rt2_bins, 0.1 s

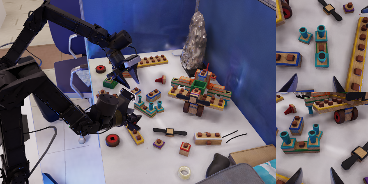R 429 -185 84, 85 34 -41, 36 -93 0, 39. L 483 -29 97, 28 -70 -66, -93 -37 0, 49. Camera 161 -819 740, 31 71 -63, 92 -40 0

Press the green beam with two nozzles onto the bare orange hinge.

0 128 128 128 128 128 128 146 128 126 126 130 130 128 111
